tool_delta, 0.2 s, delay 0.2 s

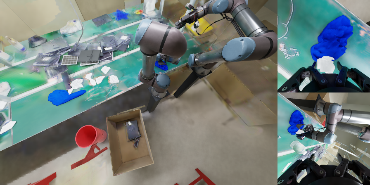R 291 581 816, -89 37 -27, -18 -83 -53, 87. L 177 920 776, -11 97 21, -42 15 -90, 79. Camera 1728, 0 93 38, 100 0 0

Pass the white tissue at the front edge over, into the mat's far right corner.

R500500500 L499500495500500500454
